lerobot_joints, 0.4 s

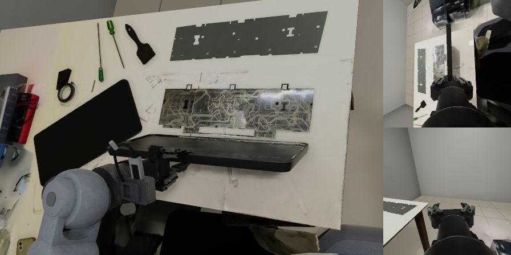R joints -75 78 29 116 12 -25 -7, 542 -201 133, 96 16 -23, 16 -99 0, 90. L joints 129 -38 -99 -138 5 5 70, 274 362 171, 40 -18 -90, -90 7 -42, 20. Camera 129 -18 884, 25 45 -85, 10 -89 -45
{"right_j1.pos": -75.1, "right_j2.pos": 77.8, "right_j3.pos": 29.2, "right_j4.pos": 116.3, "right_j5.pos": 11.9, "right_j6.pos": -24.6, "right_j7.pos": -7.3, "right_grip.pos": 100, "left_j1.pos": 129.3, "left_j2.pos": -38.3, "left_j3.pos": -99.3, "left_j4.pos": -137.6, "left_j5.pos": 5.2, "left_j6.pos": 4.6, "left_j7.pos": 69.6, "left_grip.pos": 22}

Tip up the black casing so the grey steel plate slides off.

{"right_j1.pos": -75.1, "right_j2.pos": 77.8, "right_j3.pos": 29.2, "right_j4.pos": 116.3, "right_j5.pos": 11.9, "right_j6.pos": -24.6, "right_j7.pos": -7.3, "right_grip.pos": 100, "left_j1.pos": 134.5, "left_j2.pos": -71.7, "left_j3.pos": -89.9, "left_j4.pos": -140.7, "left_j5.pos": 24.1, "left_j6.pos": -25.8, "left_j7.pos": 45.0, "left_grip.pos": 0}
